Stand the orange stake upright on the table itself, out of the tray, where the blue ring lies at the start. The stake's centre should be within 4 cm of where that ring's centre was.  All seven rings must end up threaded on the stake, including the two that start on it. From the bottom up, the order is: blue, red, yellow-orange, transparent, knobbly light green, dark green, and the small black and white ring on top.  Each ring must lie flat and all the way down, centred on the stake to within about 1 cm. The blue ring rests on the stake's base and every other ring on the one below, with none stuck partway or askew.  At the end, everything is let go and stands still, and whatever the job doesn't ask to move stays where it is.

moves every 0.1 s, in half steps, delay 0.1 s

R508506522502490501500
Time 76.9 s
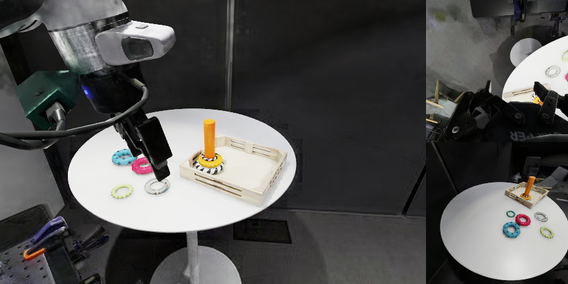C528 R475558329517598509438504578088e357459281

R517510544504478499500
R527516570508466501500
R535520585509458503500
R533518570508466503500
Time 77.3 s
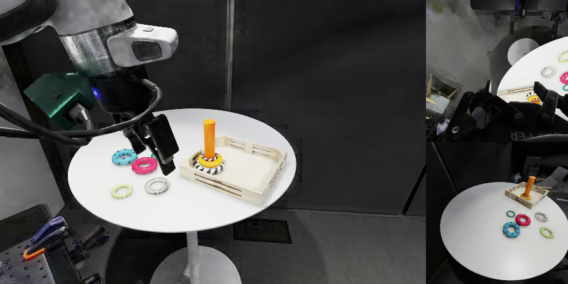C528 R476559334517598512432503573088e360458281

R537522572506468502500
R540526575506468502500
R542528582508468503500
R545534585508466503500
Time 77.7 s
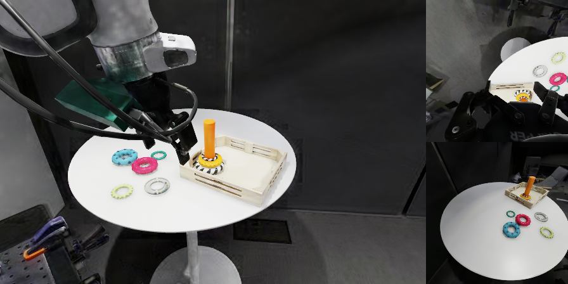C528 R479563346513597519419499558088e373455284

R547536585506464500500
R542532571504470499500
R541532566504466499500
R540532564506458500500
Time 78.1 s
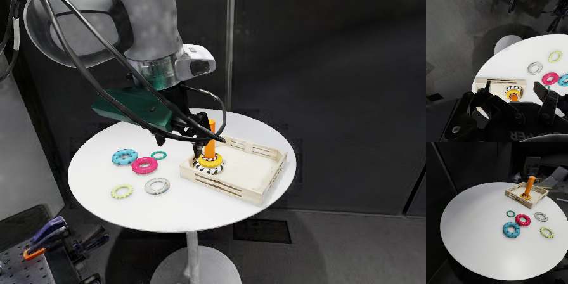C528 R483567358508597525410497544088e385453291

R542532569509452499500
R545536574511450499500
R545540579509448499500
R545542580508448501500
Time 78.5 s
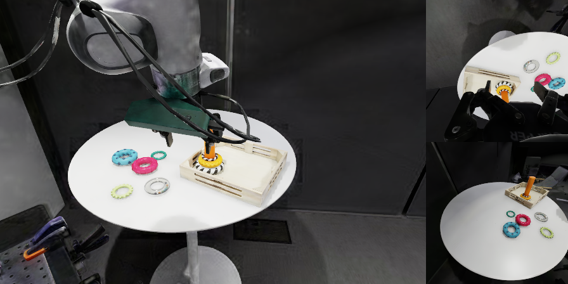C528 R487572369502595532403495522088e394453301

R543544584506446502500
R545546587506448502500
R537536565504460501500
R537536567506462502500
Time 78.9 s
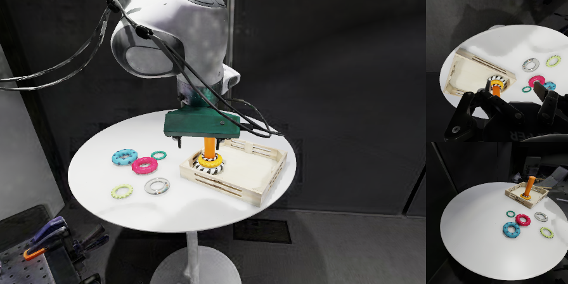C528 R491577379495593535400495500088e401455315

R533538572508458503500
R528528562508464503500
R533534566508462503500
R535538571509460505500
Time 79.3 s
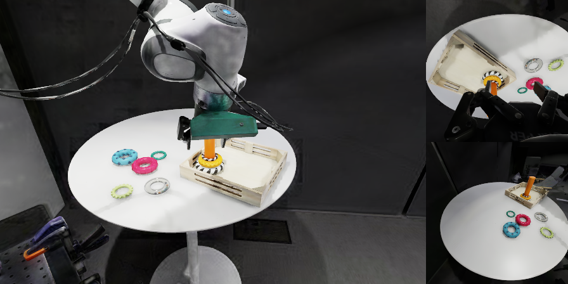C528 R495583389488593536402495479088e408461328

R530532561509466505500
R535536566509464505500
R535540573509460503500
R530532563509466503500
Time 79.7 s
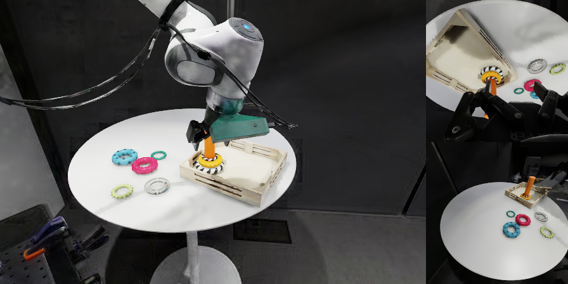C528 R498588398481591536408495462088e415468337

R532536568509464503500
R533538572511460506500
R530530563511466506500
R534536568511462506500
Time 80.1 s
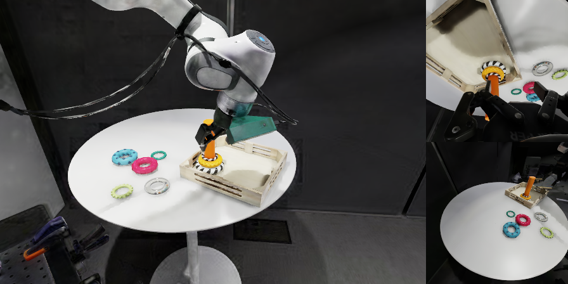C528 R502593408474590535416497446088e422476343

R535542573511458506500
R527534558509466505500
R526542553507470504500
R521544545507472504500
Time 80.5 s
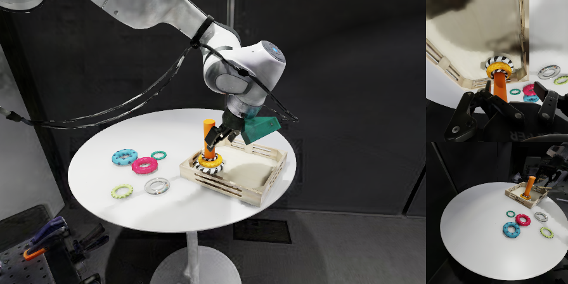C528 R505598417468588534426499432088e429486348

R520542542505474504500
R516532528503480503500
R511532516501486503500
R506530506501490504500
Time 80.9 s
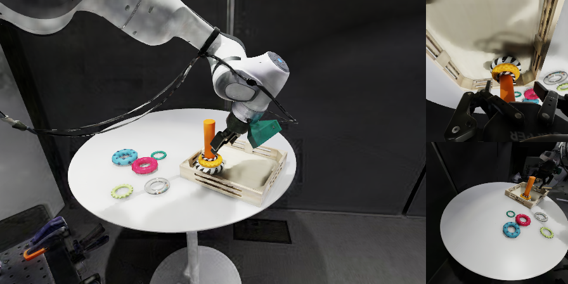C528 R507603423464588533433500426088e434494351

R501528503501494504500
R500524500501494504500
R498522499501496504500
R500520500
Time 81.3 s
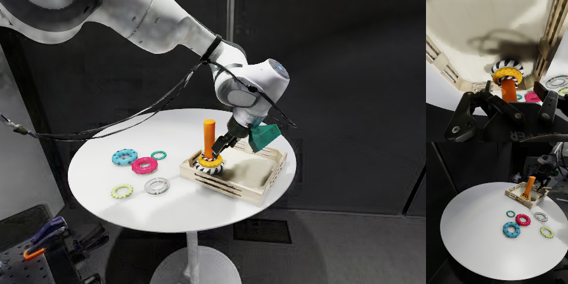C528 R507608424463587532434500425088e436498352

R499520502
R499520502
R501516503
R504510501
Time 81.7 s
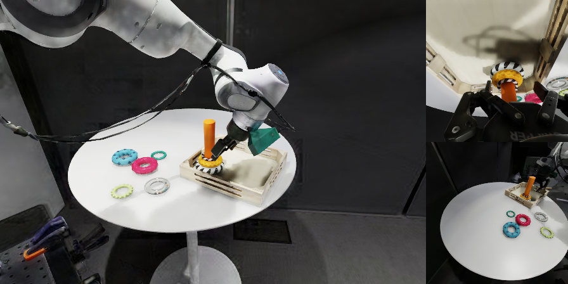C528 R507610424462587531435499424088e437499353

R504506501
R504502501
R504502501
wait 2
R502504501
R502504501
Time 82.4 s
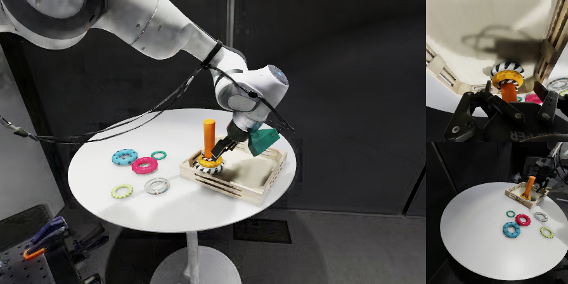C528 R507611424462587531435499424088e437500353

R503504499
hold
hold
hold
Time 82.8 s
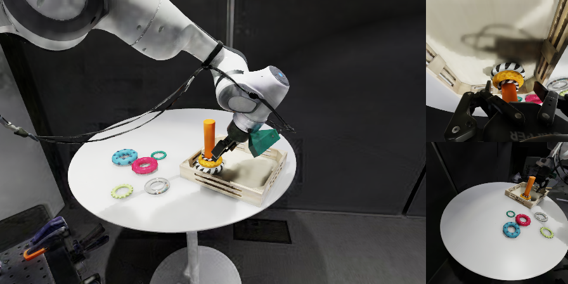C528 R507611425462587532435499424088e437500353

hold
hold
hold
hold
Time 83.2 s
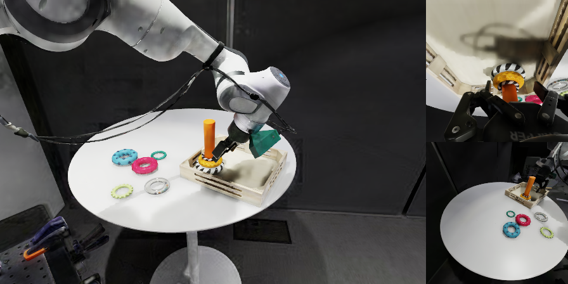C528 R507611424462587532435500424088e438501352

hold
R493510502
R491522508
R489536509
R493542508
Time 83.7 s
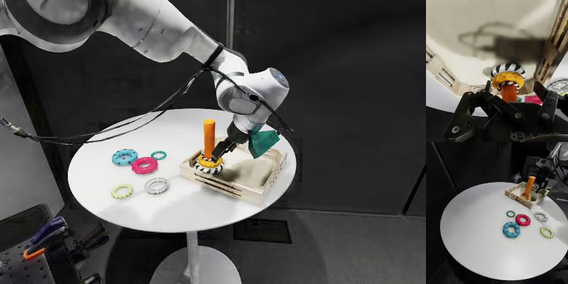C528 R506613425461587532436499423088e438501353

R497542508
R504530508
R508526509
R509522510502502494500
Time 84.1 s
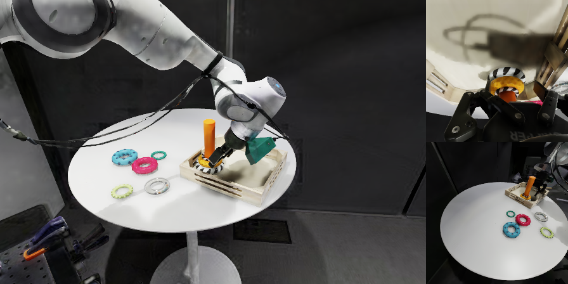C528 R504618425459586530437497423088e439504354

R509522510502502494500
R509520510502502494500
R509520510502504494500
R510520508504504495500
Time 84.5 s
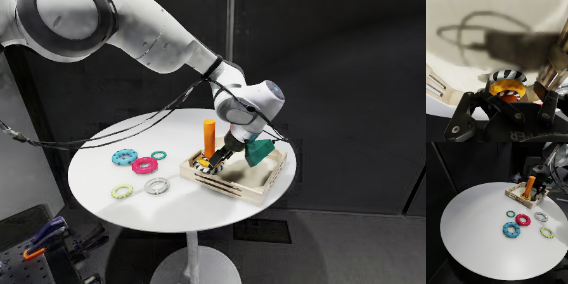C528 R504621425459586530437497422088e439506354

R508516507504504495500
R508514507504504495500
R508510507503504497500
R508506509
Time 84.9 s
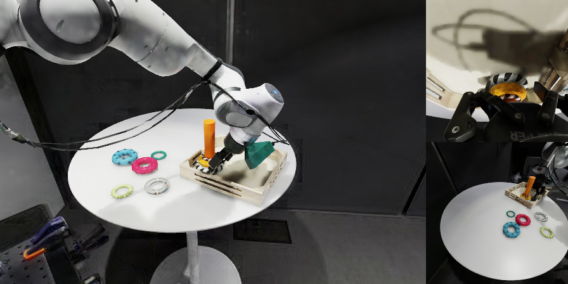C528 R504622425460586530437498422088e439506354

R508504507
R508504507503504497500
R508504507
R508504507
R508504509
R508504509
R508504509
R508504507
R506504506
R506504506
R504502506
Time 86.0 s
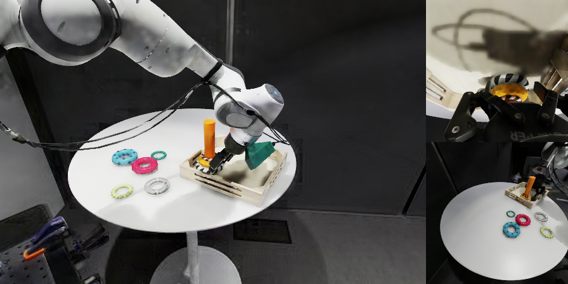C528 R504623426460587530437498423088e440507354

R503502505
R503502505
R503502505
R503500505
R503500505
R501500504
R501500504
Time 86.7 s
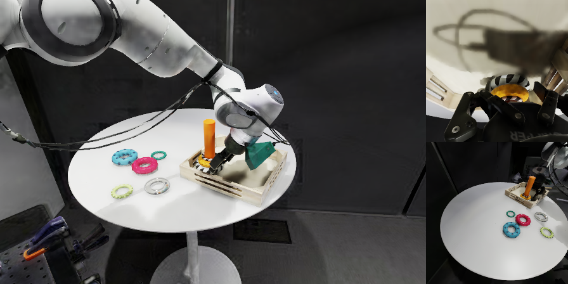C528 R505623426461587531436499423088e440507354

R501500504
hold
hold
hold
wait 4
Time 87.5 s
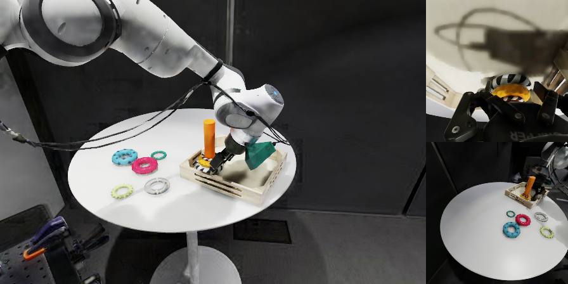C528 R505623427461586532436499424088e440507354

hold
R493500502
R488500504
R485500508
R482500509
R480500510
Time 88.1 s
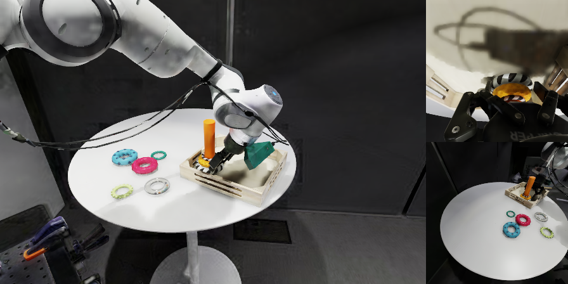C528 R504623428461586533436500423088e439507354

R480498510
R478498509
R478496508
R478494508
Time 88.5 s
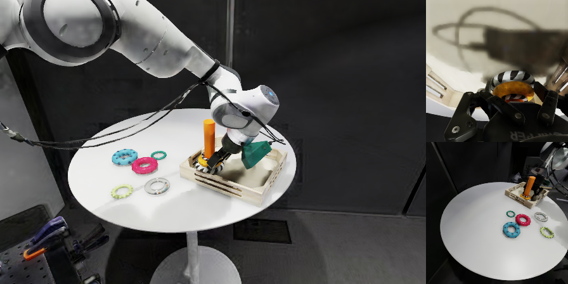C528 R502624430461586533436500423088e439507355

R478492508
R482492504
R485490501
R488490498
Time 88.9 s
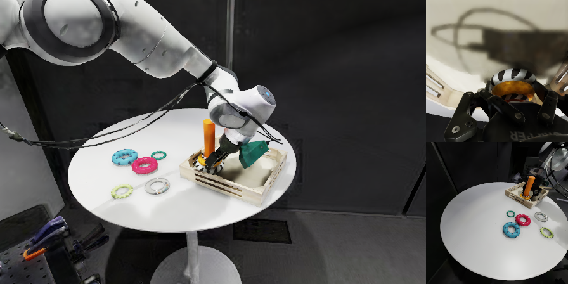C528 R501625431461586533437501423088e438507356

R491488497
R491488497
R491488497
R491490495
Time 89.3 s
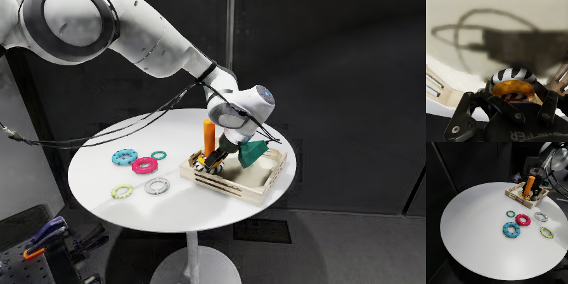C528 R500624431461586533437501423088e438507356

R491490495
R493492496
R495492496
R497494497
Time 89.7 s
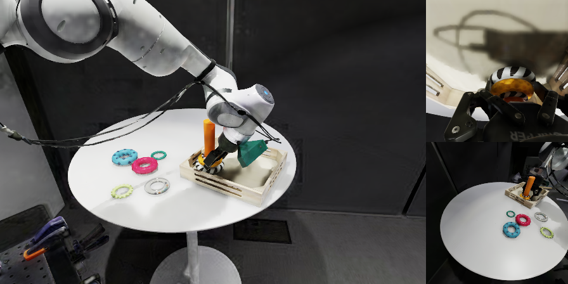C528 R500624431461586533436500423088e438506356

R497494497
R497496497
R497496497
R497496497
R497494497
R497494497
R497494497
R497496497
R497498497
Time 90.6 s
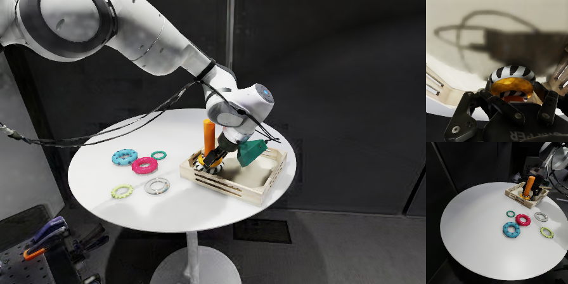C528 R500623431461586533436500423088e437506356

R499498497
hold
hold
hold
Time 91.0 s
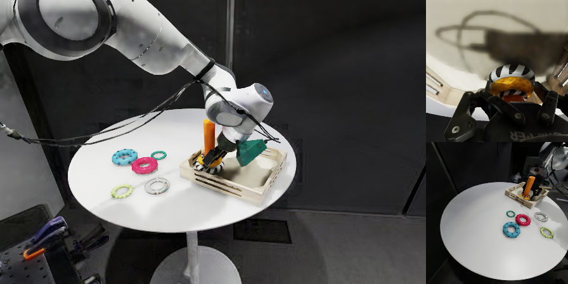C528 R499623431461586532435500424088e437505356

hold
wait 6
R501500498498498499460
R501500498498498499460
R501500498498498499460
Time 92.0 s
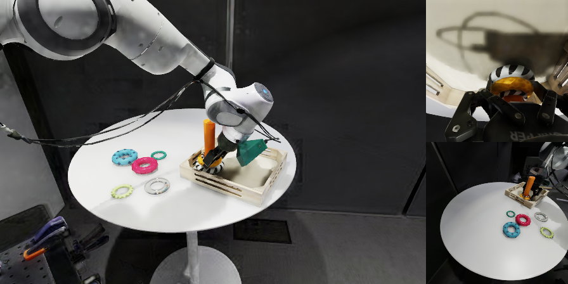C528 R499623431462587532435500424085e437505356

R499502497498498499460
R499502497498500499460
hold
hold
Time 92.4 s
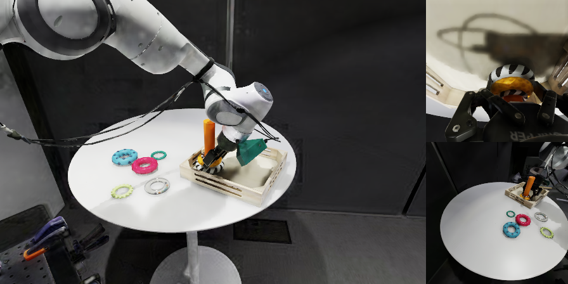C528 R499623431462587532436500424085e437505356

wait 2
R502490494
R503480492
R503468492
R503460492
R500450494
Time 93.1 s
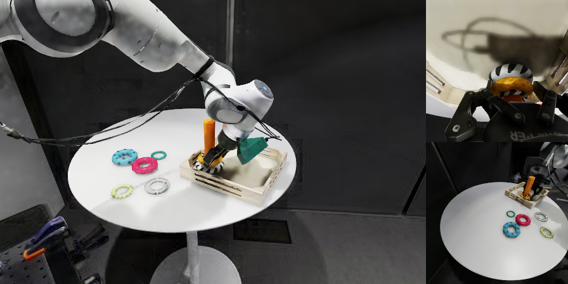C528 R500622430462587531435499424085e436504356

R497444495
R494426494
R491412495
R489398494501498504490
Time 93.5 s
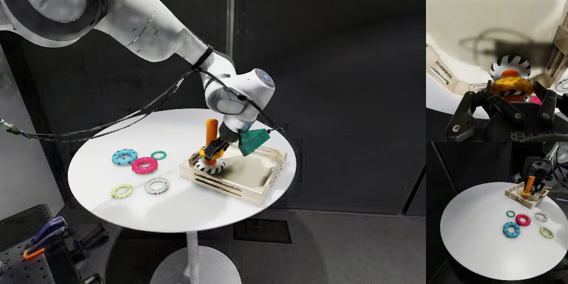C528 R501615431464588532435501424085e435500354

R489392494500498506490
R487390494500498506490
R489392494500498506490
R490396492501498504490
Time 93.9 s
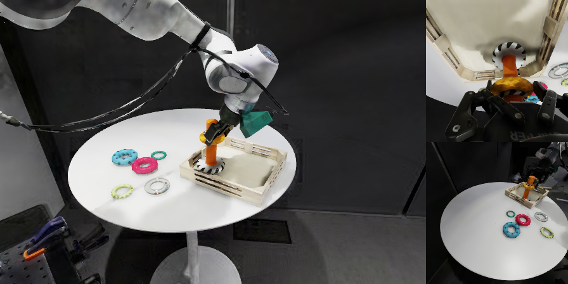C528 R502598431464588532435501424085e432492351

R490396492
R490398492500496506490
R490396492500496506490
R506410477500498506490
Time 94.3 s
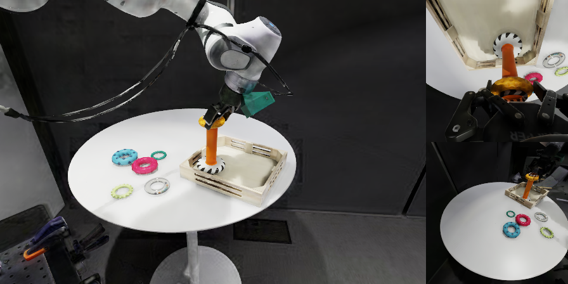C528 R501583431464588532435501424085e430485348

R524424460
R541464442
R551498431
R554522427501496504490
